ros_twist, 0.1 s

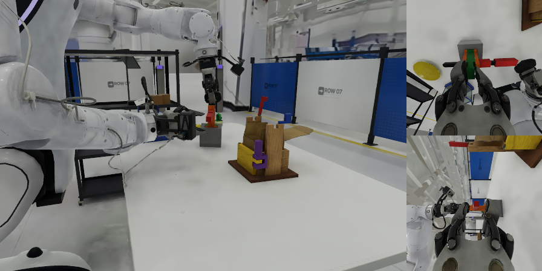R 418 -22 120, 99 17 1, 1 0 -100, 42. L 512 117 161, 12 -11 -99, -44 -90 5, 15. Camera 161 -746 267, 33 91 -24, 94 -34 0

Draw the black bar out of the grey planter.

right_twist: {linear: {x: 0.000, y: 0.000, z: 0.000}, angular: {x: 0.00, y: 0.00, z: 0.00}}
right_gripper: {position: 0.042}
left_twist: {linear: {x: -0.124, y: 0.055, z: -0.010}, angular: {x: -0.03, y: 0.01, z: 0.61}}
left_gripper: {position: 0.000}
